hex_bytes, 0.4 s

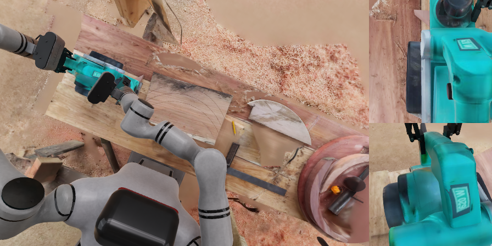R -246 794 73, -42 85 31, 59 -1 81, 45. L -410 760 147, 13 99 -7, -40 -1 -92, 34. Camera 920, 0 100 -9, 100 0 0

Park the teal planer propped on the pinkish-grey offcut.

7EF80582A8037D5806FFF7EB7FF83B81C81E807FFF
